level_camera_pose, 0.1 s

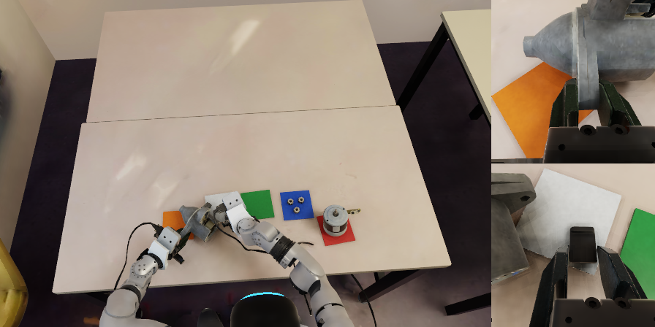R -45 1059 406, -34 73 60, 87 1 48, 26. L -178 1045 343, 50 42 76, 80 9 -59, 16. Camera 1085, 0 88 48, 100 0 0
R489765352466573560587501548026 L456761336550542576580509441016

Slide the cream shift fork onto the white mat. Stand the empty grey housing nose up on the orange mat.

R489763352466572561587501549034 L454759338550539578581511442000
